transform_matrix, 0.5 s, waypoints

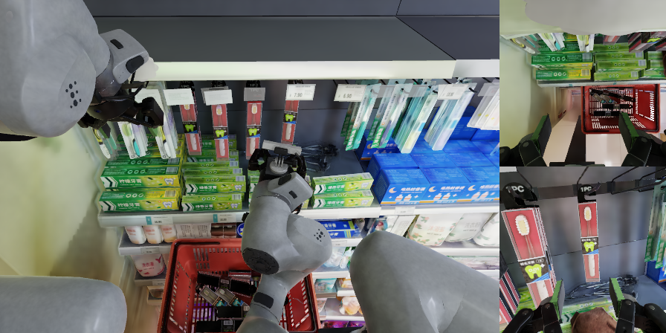R 446 -119 247, 97 -24 -1, -24 -97 -5, 62. L 345 211 377, 46 0 -89, 1 -100 0, 88. Camera -151 0 733, 73 -5 -68, -5 -100 1
right matrix: -0.006 -0.236 0.972 0.446 -0.051 -0.970 -0.236 -0.119 0.999 -0.051 -0.007 0.247; gripper: 0.062
left matrix: 0.888 0.006 0.459 0.345 0.005 -1.000 0.003 0.211 0.459 0.000 -0.888 0.377; gripper: 0.088

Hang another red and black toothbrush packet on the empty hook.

right matrix: -0.004 -0.044 0.999 0.449 -0.006 -0.999 -0.044 0.098 1.000 -0.006 0.004 0.247; gripper: 0.061
left matrix: 0.888 0.006 0.459 0.345 0.006 -1.000 0.003 0.211 0.459 0.000 -0.888 0.377
